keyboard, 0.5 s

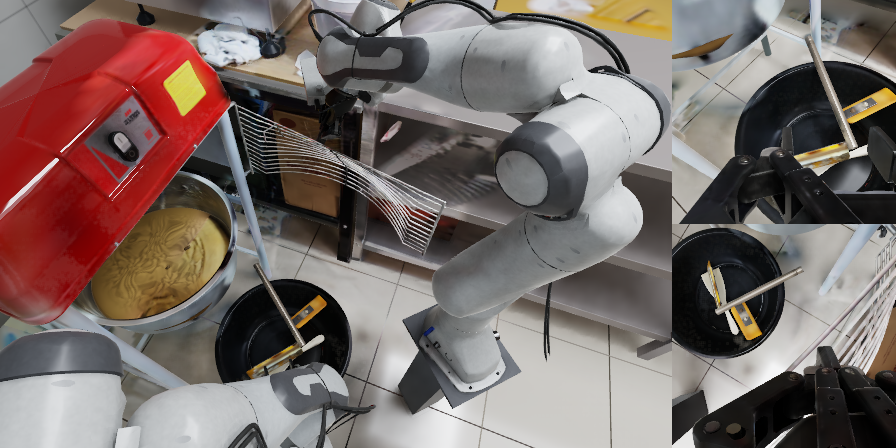R -37 681 721, -36 93 -8, -16 2 99, 0. L -138 963 240, -33 62 71, 94 15 31, 58. Camera 1598, 0 83 56, 100 0 0

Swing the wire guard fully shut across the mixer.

R> a46 s53 e1 j4 L> d2 r47 s56 i2 q7 l4 x1
